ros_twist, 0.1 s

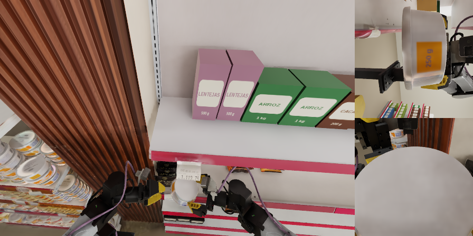R 169 -41 199, 24 94 -24, 97 -26 -3, 93. L 150 93 208, 19 -96 -20, -1 -20 98, 91. Camera -56 29 852, 71 3 -71, 6 -100 3

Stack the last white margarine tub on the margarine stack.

right_twist: {linear: {x: 0.003, y: 0.001, z: 0.002}, angular: {x: 0.00, y: 0.00, z: 0.00}}
right_gripper: {position: 0.082}
left_twist: {linear: {x: 0.000, y: 0.000, z: 0.000}, angular: {x: 0.00, y: 0.00, z: 0.00}}
left_gripper: {position: 0.092}
